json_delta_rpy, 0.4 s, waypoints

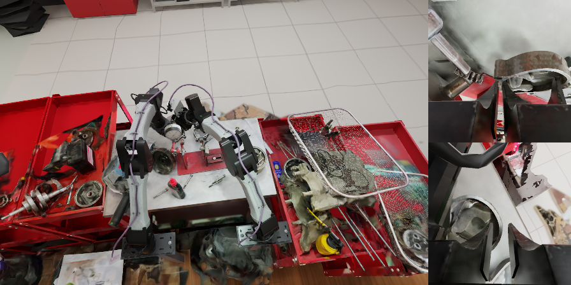R 525 92 88, 43 73 -53, 88 -46 9, 21. L 461 139 73, 5 -6 -100, 70 -71 8, 5. Camera -130 -44 974, 51 -2 -86, -9 -100 -3

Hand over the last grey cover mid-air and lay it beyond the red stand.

{"right": {"position": {"x": -10.0, "y": -45.3, "z": 43.6}, "rotation": {"roll": -2.5, "pitch": 3.7, "yaw": -8.9}, "grip": 0.26}, "left": {"position": {"x": 10.3, "y": -10.1, "z": -13.2}, "rotation": {"roll": -3.9, "pitch": 4.4, "yaw": 14.5}, "grip": 0.00}}
